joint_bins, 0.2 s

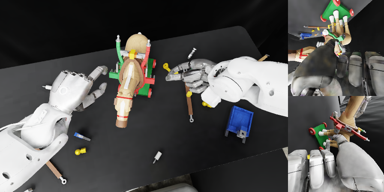R joints 93 -49 -20 91 -6 -15 -24, 509 -102 163, 7 89 -44, -53 41 74, 27, tips -40 -83 194, -37 -115 194, -18 -80 94, 2 -81 88, 23 -81 82. L joints 86 -51 -21 88 -108 -43 -6, 529 106 203, 50 -55 -67, 67 -24 70, 26, tips -40 82 194, -39 116 194, -17 77 97, 3 78 91, 24 78 85. Camera 265 36 727, 33 -7 -94, -21 -98 0

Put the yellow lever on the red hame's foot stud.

114 127 139 121 164 123 129 79 128 128 128 128 128 128 128 128 128 128 128 128 128 128 128 128 128 128 128 128 128 128 78 128 128 128 128 128 128 128 128 128 128 128 128 128 128 128
